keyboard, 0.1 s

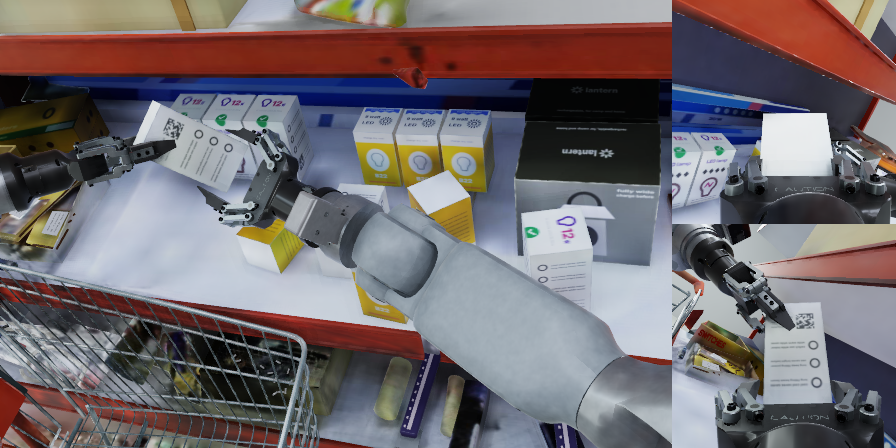R -257 524 706, -74 -4 68, 57 -57 59, 78. L -306 488 712, 89 17 42, 45 -37 -81, 61. Camera 705, -14 68 72, 98 20 0

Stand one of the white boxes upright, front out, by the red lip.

R> w1 x6 L> x5
